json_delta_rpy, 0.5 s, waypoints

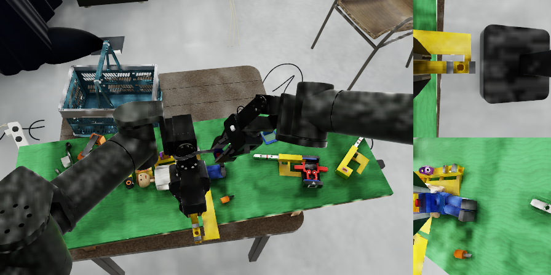R 536 -62 249, 2 52 -85, -98 -16 -12, 24. L 415 23 226, -34 0 -94, 0 100 0, 16. Camera 143 37 937, 54 -9 -84, -17 -99 0

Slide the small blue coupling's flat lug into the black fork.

{"right": {"position": {"x": 11.7, "y": 31.5, "z": -21.8}, "rotation": {"roll": 8.6, "pitch": 8.0, "yaw": -7.5}, "grip": 0.00}, "left": {"position": {"x": 0.0, "y": -0.2, "z": 0.1}, "grip": 0.00}}
